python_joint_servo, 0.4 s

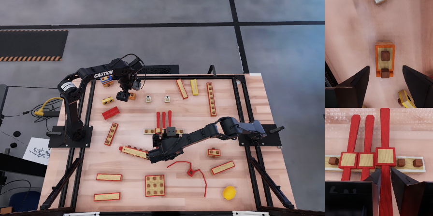R joints 15 138 113 -76 38 109, -8 -28 53, 64 0 -77, 0 -100 0, 13. L joints 44 112 81 -60 0 58, 246 206 60, 0 0 -100, -97 25 0, 49. Camera -301 15 1024, 42 0 -91, -1 -100 0
right.servo_j([0.268, 2.416, 1.966, -1.331, 0.670, 1.909])
right.gripper.move(0.013)
left.servo_j([0.764, 1.958, 1.413, -1.039, 0.008, 1.011])
left.gripper.move(0.049)

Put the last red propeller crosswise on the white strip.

right.servo_j([0.267, 2.424, 1.955, -1.311, 0.668, 1.908])
right.gripper.move(0.000)
